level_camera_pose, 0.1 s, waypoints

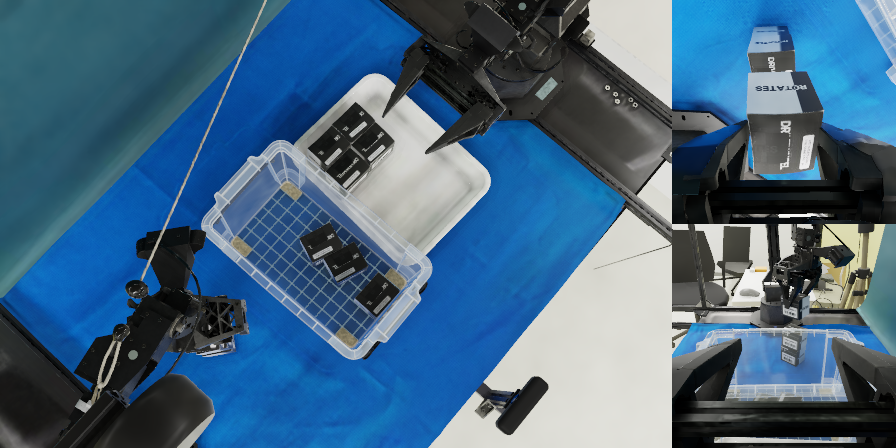R 101 924 323, -68 -2 -73, -73 -3 68, 70. L -191 1039 60, 6 100 -1, 99 -6 14, 48. Camera 1230, 0 98 20, 100 0 0
R525731331432498427427497568070 L452760265506600499599494514048

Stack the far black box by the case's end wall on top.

L452764266505600499598495517042
